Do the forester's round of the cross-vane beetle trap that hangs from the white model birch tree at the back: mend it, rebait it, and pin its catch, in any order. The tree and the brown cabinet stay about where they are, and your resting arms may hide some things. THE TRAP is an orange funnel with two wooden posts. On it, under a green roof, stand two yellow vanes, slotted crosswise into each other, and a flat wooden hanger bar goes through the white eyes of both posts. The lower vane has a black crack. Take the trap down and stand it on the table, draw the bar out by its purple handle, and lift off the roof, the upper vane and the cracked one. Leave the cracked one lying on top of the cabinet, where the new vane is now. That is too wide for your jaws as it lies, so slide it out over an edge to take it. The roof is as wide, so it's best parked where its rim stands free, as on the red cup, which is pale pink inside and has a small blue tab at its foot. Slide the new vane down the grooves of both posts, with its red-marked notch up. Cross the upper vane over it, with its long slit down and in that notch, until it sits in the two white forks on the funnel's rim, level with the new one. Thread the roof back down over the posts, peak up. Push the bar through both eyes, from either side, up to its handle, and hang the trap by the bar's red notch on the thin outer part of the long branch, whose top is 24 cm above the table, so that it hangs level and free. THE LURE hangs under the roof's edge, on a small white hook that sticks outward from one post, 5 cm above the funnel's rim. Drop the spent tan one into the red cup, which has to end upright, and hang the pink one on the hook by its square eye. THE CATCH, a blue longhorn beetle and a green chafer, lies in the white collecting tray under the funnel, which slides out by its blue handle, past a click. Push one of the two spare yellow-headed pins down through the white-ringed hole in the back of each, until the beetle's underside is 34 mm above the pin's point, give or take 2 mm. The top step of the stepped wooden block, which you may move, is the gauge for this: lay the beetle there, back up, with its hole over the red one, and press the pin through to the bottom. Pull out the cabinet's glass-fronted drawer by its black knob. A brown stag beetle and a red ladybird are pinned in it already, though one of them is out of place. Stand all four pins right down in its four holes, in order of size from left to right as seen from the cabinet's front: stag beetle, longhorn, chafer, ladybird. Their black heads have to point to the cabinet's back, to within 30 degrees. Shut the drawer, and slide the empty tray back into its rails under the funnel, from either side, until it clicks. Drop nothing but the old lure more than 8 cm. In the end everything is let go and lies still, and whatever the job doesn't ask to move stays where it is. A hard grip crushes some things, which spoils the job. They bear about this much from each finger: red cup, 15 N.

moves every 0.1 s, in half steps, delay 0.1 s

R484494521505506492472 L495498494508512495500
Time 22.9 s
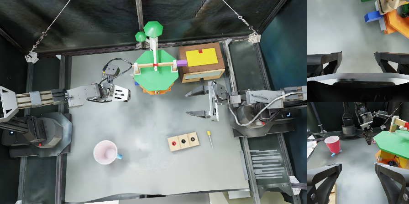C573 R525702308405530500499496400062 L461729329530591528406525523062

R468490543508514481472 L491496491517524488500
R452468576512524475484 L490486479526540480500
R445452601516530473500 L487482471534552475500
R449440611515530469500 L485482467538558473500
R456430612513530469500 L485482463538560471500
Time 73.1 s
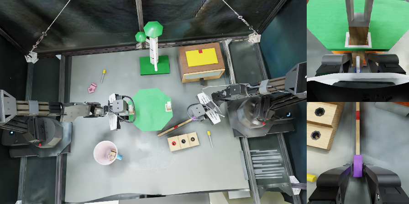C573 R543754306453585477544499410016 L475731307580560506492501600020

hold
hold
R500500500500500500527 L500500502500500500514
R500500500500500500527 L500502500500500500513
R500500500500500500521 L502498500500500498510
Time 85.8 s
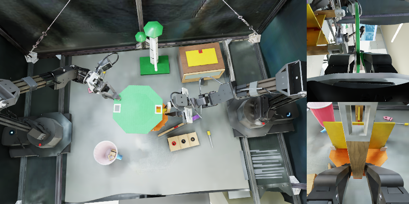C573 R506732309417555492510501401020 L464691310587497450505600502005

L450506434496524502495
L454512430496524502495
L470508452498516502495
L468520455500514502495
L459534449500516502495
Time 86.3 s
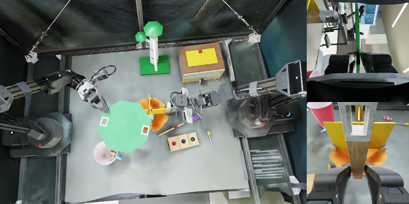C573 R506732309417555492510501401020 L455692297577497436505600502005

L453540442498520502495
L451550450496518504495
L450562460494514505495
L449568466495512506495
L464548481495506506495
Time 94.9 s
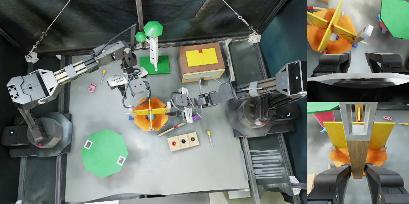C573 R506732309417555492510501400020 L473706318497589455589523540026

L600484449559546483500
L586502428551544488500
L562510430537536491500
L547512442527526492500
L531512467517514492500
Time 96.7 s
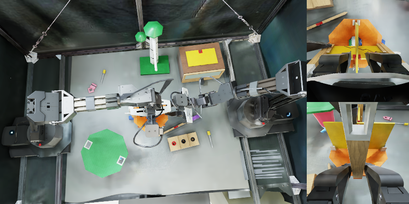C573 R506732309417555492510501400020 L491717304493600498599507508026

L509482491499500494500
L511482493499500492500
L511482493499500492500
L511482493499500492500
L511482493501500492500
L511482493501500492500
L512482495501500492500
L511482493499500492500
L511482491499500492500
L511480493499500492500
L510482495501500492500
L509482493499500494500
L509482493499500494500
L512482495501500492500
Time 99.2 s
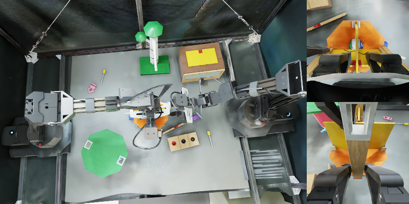C573 R506732309417555492510501400020 L491723303496600499600504507026

L513478493501498488500
L513474493501498490500
L511474493501498490500
L511472493501498490500
L511472493499498490500
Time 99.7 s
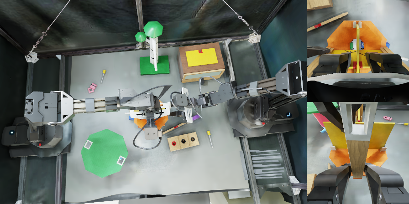C573 R506732309417555492510501400020 L491724303496600500600504508026

L511472493499498490500
L511472493501498490500
L511472493501500490500
L512472495501498490500
L511470493501498490500
L511472493501500492500
L511472493499500490500
L513472493499498490500
L513470493501498490500
L511472493501500490500
L513472493501500490500
L511472493501498490500
L513470493501498490500
L513470493499500490500
L511472493499500490500
L513472493501498490500
L513470493501498490500
L511472493501500490500
L513472493499500490500
L511470493501500490500
L511472493501498490474
L513470493501498490474
L511470493501500490487
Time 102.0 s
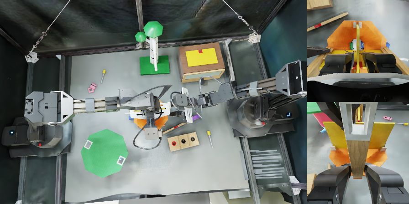C573 R506732309417555492510501400020 L491724303497600499600503508004

L511472493501500490500
L511470493501500490500
L512470495501498490500
L511472493501498492497
L511470493499500490497
L513472493499500490497
L513470493501498490497
L513472493501500490497
L513472493501500490497
L513452493499500490497
L511434493499498490497
L513418493501498490497
L513412493501498490497
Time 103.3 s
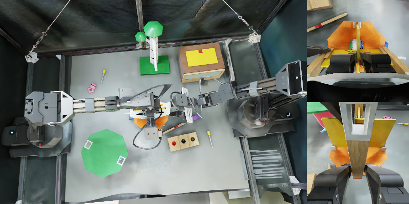C573 R506732309417555492510501400020 L490720303495600499600505508004

L515406493501500488497
L515408491501500486497
L513410493501500486497
L513408493501500486497
L511408493501500488497
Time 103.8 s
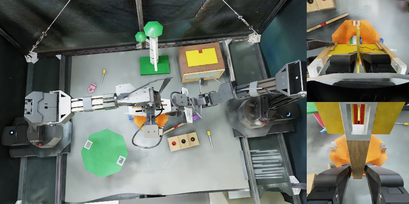C573 R506732309417555492510501400020 L491708303495600499600505508004

L508410495501500488497
L491408513501498490497
L477406530499498492497
L451396542499498492497
L430384552501496490497
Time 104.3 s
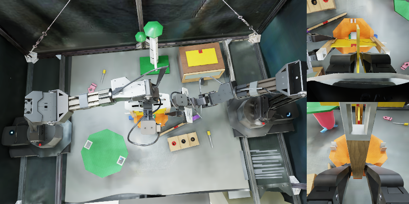C573 R506732309417555492510501400020 L486695306494600499600506507004

L423400541501496488497
L422424529503498488497
L424446521501500490497
L425470517501500490497
L423492517501498492497
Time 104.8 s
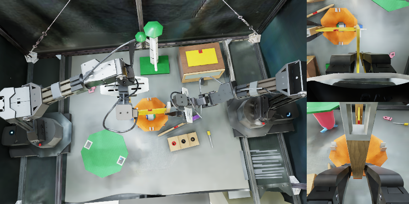C573 R506732309417555492510501400020 L471683313496600499600504507004

L431502516501498492497
L433510514501498492497
L433518514501498494497
L431524514501498494497
L457512510501498494497
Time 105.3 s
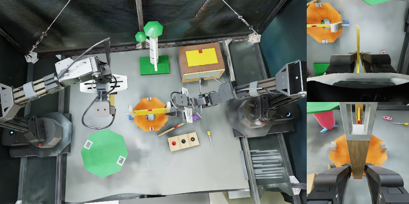C573 R506732309417555492510501400020 L454687316496600499600504506004

L459508508501498494497
L456510506
L455508508502496496497
L463506509504496496497
L475502508504498496497
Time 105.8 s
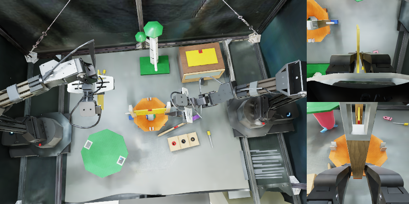C573 R506732309417555492510501400020 L442691317496600499600504507004

L480502506
L484502505
L486504505
L490502505
L490500505
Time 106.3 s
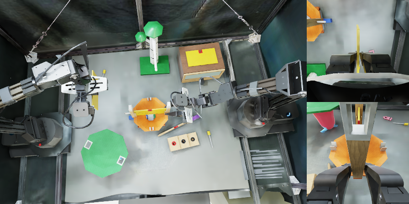C573 R506732309417555492510501400020 L437693317496600499600504506004

L490500505
L490500505
L496500504
L503496506
L504494504
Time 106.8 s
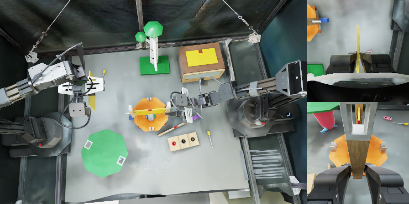C573 R506732309417555492510501400020 L434694317496600499600504506004

L506494503
L506494503
L506494505
L506494503
L506494503
L506494503
L506494503
L506492505
L506494505
L506494503
L506494503
L506492503
L506494503
L506494503
L506494505
L506494503
L506494503
L506494503
L506494505
L506494503
L506494503
L508492505
L506494503
R500498500500500500540 L506494503
R500500500500500498540 L508494503
R500496498498500500534 L506494503
R498496500498502502514 L506494505
R496492500 L506494503
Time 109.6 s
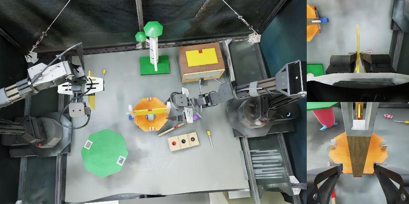C573 R507733309418557492510501401059 L434694317496600499600504506004

R498494498 L506492505
R498494498 L506492505
R496494498 L506494503
R498494498 L506494503
R496494498 L508494503
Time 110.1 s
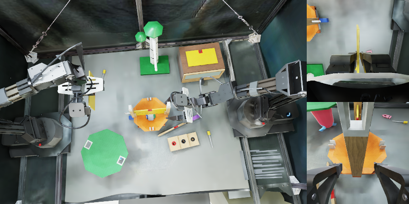C573 R507733309418556493509501400060 L434694317496600499600504506004

R498496498 L506494503
R498494496 L506494505
R516480499 L508492505
R536466499 L506494503
R550456516492506503500 L506494505
R555454531484516503500 L508492503
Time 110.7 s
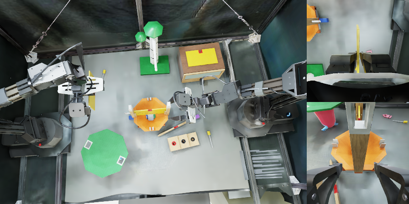C573 R511730309418557492509499400060 L434694317496600499600504506004

R553464554470530503500 L506494503
R550472566458538504500 L506494503
R542476567454538500500 L506494503
R537478559454534498500 L508492505
R534478549457528492500 L508492505
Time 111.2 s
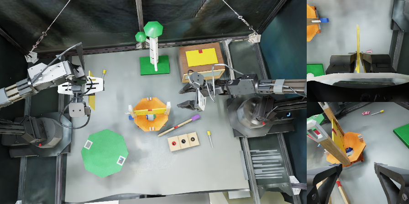C573 R521724322417555499480469407060 L434694317496600499600504506004

R532476549457528490500 L506494505
R531472552460528483500 L506494503
R533470555462530479500 L506494503
R537470559463534471500 L506494503
R543472560465538465500 L506494503
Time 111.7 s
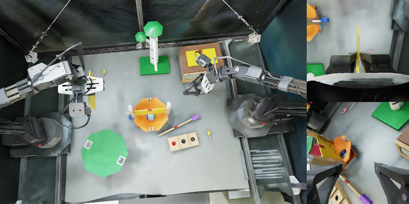C573 R531720333426567498448441438060 L434694318496600499600504506004

R548474564468544461500 L504494502
R550476568472546456500 L504494502
R550478572478550454500 L504494502
R550480572480552454500 L504494504
R551484574484554453500 L504494502
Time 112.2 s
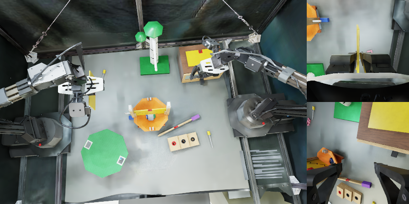C573 R541718344450587501415452477060 L434694318496600499600504506004

R551486576486556453500 L504494502
R549488576488556455500 L504494502
R547488574492554459500 L504494502
R540492565497546464500 L504494504
R533494555499538470500 L504494502
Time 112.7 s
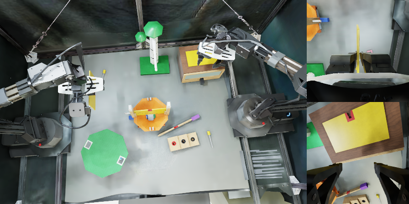C573 R554717359489599503404488526060 L434694318496600500600504506004

R520504542500526482500 L504494502
R513512533503518488500 L504494504
R504520522504512496500 L504494502
R497524516504506500500 L504494502
R499516510 L504494502
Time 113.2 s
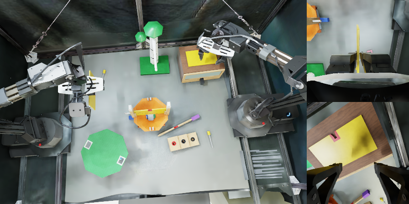C573 R557722365499600504407498538060 L434694318496600500600504506003

R501506506 L504494502
R500498504 L504494504
R500498504 L504496502
R500498504 L504496502
R500498504 L502496502
R500496504 L504494502
R500496504 L504494502
R500496504 L504496502
R500496504 L502494502
R500496504 L504494502
R500496504 L502496502
R500496504 L504496502
R500496504 L504494502
R500496504 L504494502
R498496502 L504496502
L504496502
L502496502
R498496502 L502496502
R498496502 L504496502
R498496502 L504494502
L502496502
R498496502 L502496500
R498496502 L504494502
L502496502
R498502500 L504496502
R498510500 L504496502
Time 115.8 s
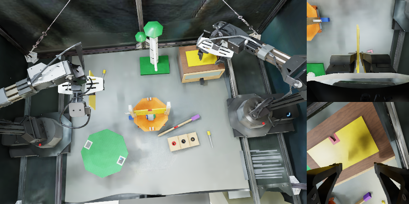C573 R557723365499600504408498539060 L434694318497600500600503506003

R500512498 L504496502
R500516496 L504496502
R500520496 L502496500
R500520496 L504494502
R501522494 L504496502
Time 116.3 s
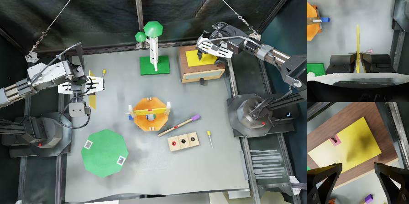C573 R556725366498600505408496539060 L434694318497600500600503506003

R502522496 L502496502
R502522496 L502496502
R500520496500498500500 L504496502
R500522496 L504496502
R500520496 L504494502
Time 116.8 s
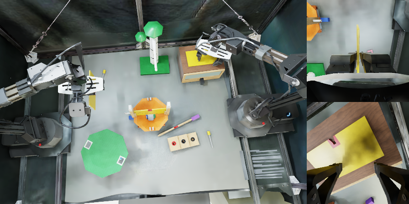C573 R556728366497600507408495539060 L434694318497600500600503506003

R500500500500500500500 L504496502
R500500500 L504496502
L504494502
L504496502
L504496500
L504494502
R500504500 L504494502
R500506500 L504496502
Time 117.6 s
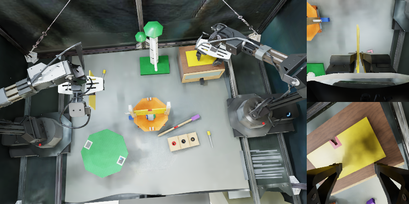C573 R556728367497600507408495539060 L434694318497600500600503506003

R502504502500492500500 L504496502
R504502504498484498500 L504496500
R507502507496472496500 L504496502
R509502511496466496500 L504496502
R509500513496462498500 L504494502
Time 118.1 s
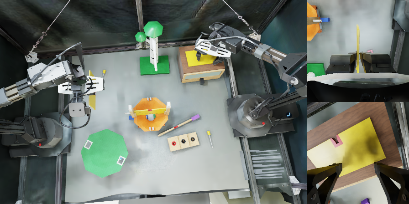C573 R556728367497600505404496528060 L434694318497600500600503506003

R512504517498462498500 L504496500
R512502519500462498500 L504496502
R510502519500462500500 L502496502
R508502521500462500500 L502496502
R508502521500464500500 L504496500
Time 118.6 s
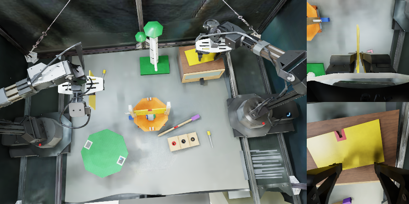C573 R557727370497600502400497493060 L434694318497600500600503506003

R508504521502462500500 L502496502
R506502522502462500500 L502496502
R504502520500462500500 L504496500
R502500518500462502500 L504496502
R500502518500462502500 L502496502
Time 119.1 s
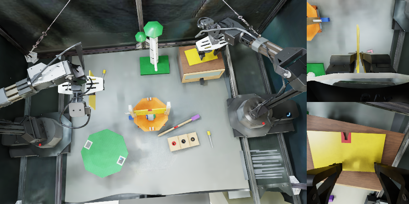C573 R559727374497600501407497463060 L434694318497600500600503506003

R498500518500462502500 L504496500
R495498516500464502500 L502496502
R493496517500464502500 L504496502
R493498513500470502500 L504496500
R493498513500474502500 L504494502
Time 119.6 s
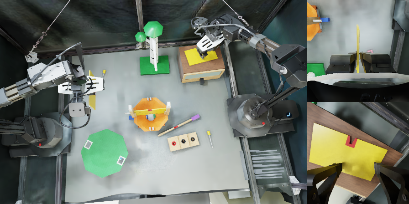C573 R558727377497600500420497440060 L434694318497600500600503506003

R495498506500486502500 L502496502
R496502504500494502500 L504496500
R496498502 L504496502
R496498502 L504496502
R500500500500500500500 L504496500
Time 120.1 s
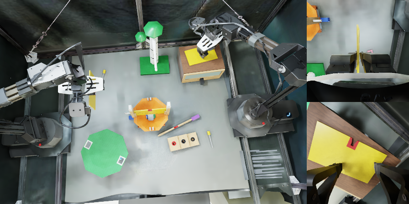C573 R558727378497600499425497433060 L434694318497600500600503506003

L504496502
L502496502
L504496502
L502496502
L504496502
L504496500
L504496502
L504496502
L502496502
L504496500
L502496502
L504496502
L504496502
L504496502
L504494502
L502496502
L504496502
L504496502
L504496502
L504496502
L504496502
L504496500
L502498502
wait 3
R500484500
R500470500
R494460497502512500500
R489454491504522500500
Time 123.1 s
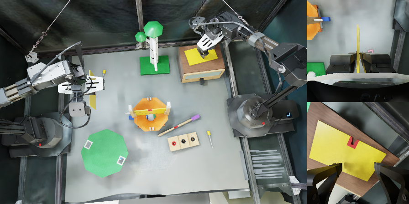C573 R558725378498600498424497435060 L435694318497600500600503507003

R476462482506542499500
R466470475506556499500
R460476475506566501500
R460478481506570501500
R459478492504572502500
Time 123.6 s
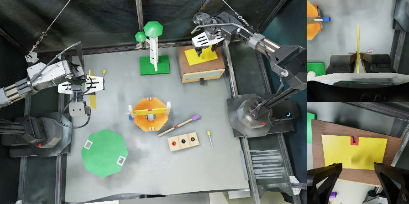C573 R554721374499600501404500473060 L435694318498600500600502507003

R460480497504570502500
R462484503502572500500
R462490505500572498500
R462492507500572498500
R463490509500572500500
